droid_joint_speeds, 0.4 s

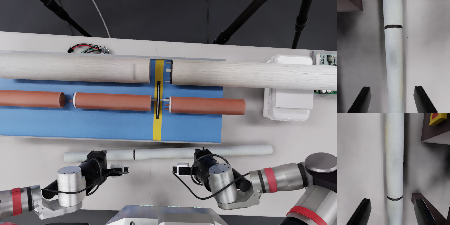R joints -51 -57 98 -134 167 -67 104, 117 -125 111, 12 19 -97, 99 7 14, 60. L joints -17 78 -72 -135 -175 -49 -90, 97 239 112, 15 -18 -97, -99 -6 -14, 60. Camera 309 23 1095, -1 -2 -100, 5 -100 2

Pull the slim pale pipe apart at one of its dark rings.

[0.12, 0.04, 0.00, 0.12, 0.21, 0.05, -0.03, 0.30, 0.32, -0.16, 0.26, 0.13, -0.17, 0.04, 0.12, 0.30]
